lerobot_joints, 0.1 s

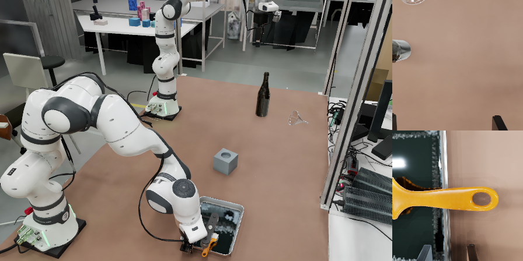R joints 6 23 5 -133 21 158 -8, 509 -414 26, 0 17 -99, -1 -99 -17, 38. L joints 2 -1 -4 -84 -1 85 -4, 547 508 526, 4 -3 -100, 4 -100 3, 87. Camera 773 -1108 1018, -28 79 -54, 94 34 0
{"right_j1.pos": 5.6, "right_j2.pos": 22.7, "right_j3.pos": 4.9, "right_j4.pos": -133.3, "right_j5.pos": 21.4, "right_j6.pos": 157.6, "right_j7.pos": -8.3, "right_grip.pos": 43, "left_j1.pos": 1.7, "left_j2.pos": -1.1, "left_j3.pos": -4.2, "left_j4.pos": -84.1, "left_j5.pos": -1.1, "left_j6.pos": 85.4, "left_j7.pos": -4.5, "left_grip.pos": 100}

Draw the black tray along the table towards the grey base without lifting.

{"right_j1.pos": 5.2, "right_j2.pos": 24.6, "right_j3.pos": 5.2, "right_j4.pos": -131.3, "right_j5.pos": 21.6, "right_j6.pos": 157.5, "right_j7.pos": -9.0, "right_grip.pos": 42, "left_j1.pos": 1.7, "left_j2.pos": -1.1, "left_j3.pos": -4.2, "left_j4.pos": -84.1, "left_j5.pos": -1.1, "left_j6.pos": 85.4, "left_j7.pos": -4.5, "left_grip.pos": 100}
